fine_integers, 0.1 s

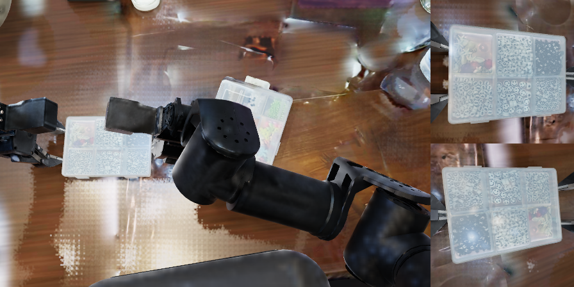R 376 67 23, 11 39 -91, 97 -25 0, 0. L 409 260 22, -5 -40 -91, -99 14 0, 49. Camera 145 -23 867, 26 -1 -97, -14 -99 -2
37621,6744,2257,-22526,-17442,-4821,0,40930,25960,2161,18325,-21201,3931,4912

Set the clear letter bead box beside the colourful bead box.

37406,5489,2143,-22522,-17406,-4825,33,40981,26925,1962,18297,-21230,3900,4840
